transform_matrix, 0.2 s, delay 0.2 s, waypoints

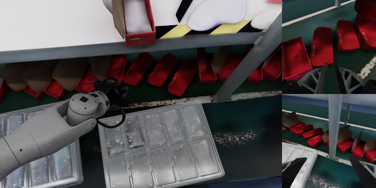R 251 -402 353, 74 33 -59, 38 -92 -3, 82. L 480 59 119, 62 -49 -62, -62 -78 0, 18. Camera 109 30 877, 40 -3 -92, -9 -100 0
right matrix: 0.554 0.382 0.740 0.251 0.201 -0.924 0.327 -0.402 0.808 -0.032 -0.588 0.353; gripper: 0.082
left matrix: 0.486 -0.620 0.616 0.480 -0.379 -0.785 -0.490 0.059 0.787 0.005 -0.616 0.119; gripper: 0.018

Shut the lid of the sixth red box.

left matrix: 0.482 -0.613 0.627 0.454 -0.380 -0.790 -0.481 0.084 0.790 -0.006 -0.613 0.148; gripper: 0.036
